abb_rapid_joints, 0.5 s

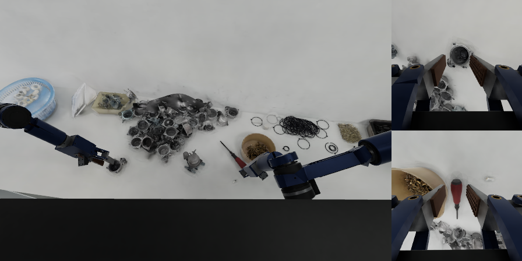R joints -44 63 -115 -155 -78 72, 291 -213 57, 29 -3 -96, -56 80 -20, 36. L joints 43 16 -105 71 -30 -19, 306 359 73, 0 -34 -94, 0 94 -34, 42. Torso joints 179. Base. Head 0 58. Camera 24 3 778, 52 0 -85, 0 -100 0
T_ROB_R: MoveAbsJ [-44.3,62.7,-115.3,-154.9,-77.9,71.7], vmax, fine, tool0;
T_ROB_R: g_MoveTo 36.3;
T_ROB_L: MoveAbsJ [43.1,16.4,-105.0,71.1,-30.3,-19.4], vmax, fine, tool0;
T_ROB_L: g_MoveTo 42.4;
Set_torso [179.0];
Set_base [0.0,0.0,0.0];
Set_head [0.0,58.0];

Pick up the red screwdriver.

T_ROB_R: MoveAbsJ [-44.8,63.0,-114.4,-155.3,-77.4,71.7], vmax, fine, tool0;
T_ROB_R: g_MoveTo 35.4;
T_ROB_L: g_MoveTo 44.1;
